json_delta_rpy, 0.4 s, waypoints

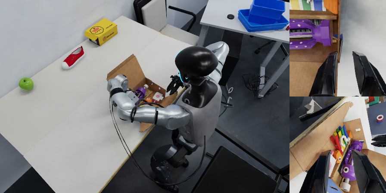R 164 -83 97, 7 88 -47, 41 40 82, 29. L 311 130 102, 4 1 -100, -4 100 1, 22. Camera -145 516 958, 37 -46 -81, -78 -63 0

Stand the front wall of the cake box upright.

{"right": {"position": {"x": -46.2, "y": 42.4, "z": -50.0}, "rotation": {"roll": 11.2, "pitch": 2.3, "yaw": -24.6}}, "left": {"position": {"x": -0.1, "y": 0.1, "z": -0.3}}}
